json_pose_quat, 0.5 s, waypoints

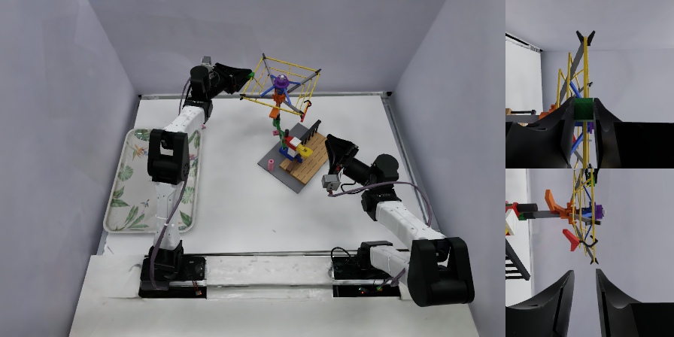R 329 -184 247, 63 77 0, 2 -1 100, 24. L 617 70 264, 73 -68 0, -1 -1 100, 18. Camera -173 54 959, 50 0 -87, -1 -100 0
{"right": {"position": [0.329, -0.184, 0.247], "rotation": [0.230, 0.245, 0.665, 0.667], "gripper": 0.024}, "left": {"position": [0.617, 0.070, 0.264], "rotation": [0.647, 0.651, 0.276, 0.285], "gripper": 0.018}}

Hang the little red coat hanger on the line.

{"right": {"position": [0.329, -0.186, 0.251], "rotation": [0.240, 0.237, 0.664, 0.668], "gripper": 0.025}, "left": {"position": [0.621, 0.022, 0.264], "rotation": [0.646, 0.643, 0.290, 0.291], "gripper": 0.000}}
